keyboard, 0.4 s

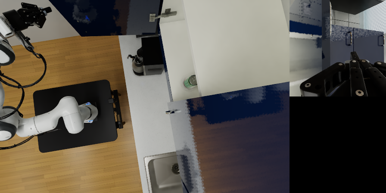R -437 625 438, 72 35 60, -64 0 77, 0. Camera 1394, 0 100 7, 100 0 0

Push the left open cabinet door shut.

> d58 w22 e21
